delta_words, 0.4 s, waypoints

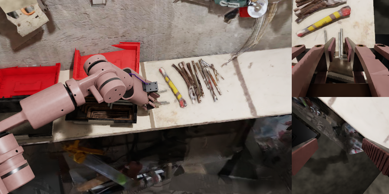R 452 759 384, 0 97 26, 72 -18 67, 81. L 32 865 502, 44 87 23, 13 19 -97, 20. Camera 905, 0 86 51, 100 0 0

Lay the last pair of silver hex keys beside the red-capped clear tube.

R right 0 L left 20 up 50 away 1 tipnear 3 cw 4 open 1
